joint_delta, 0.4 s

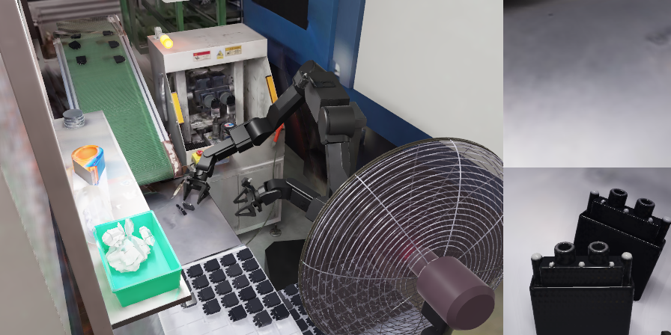R joints -40 7 31 -34 -3 46 0, 561 -28 -18, 41 76 -51, 88 -48 0, 67. L joints 0 -38 -42 121 23 51 -34, 372 217 120, 88 -1 -47, -1 -100 0, 75. Camera 468 1565 1235, -9 -82 -56, -99 11 0

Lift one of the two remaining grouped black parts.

R471468511556515486477501 L500500500500500500500501
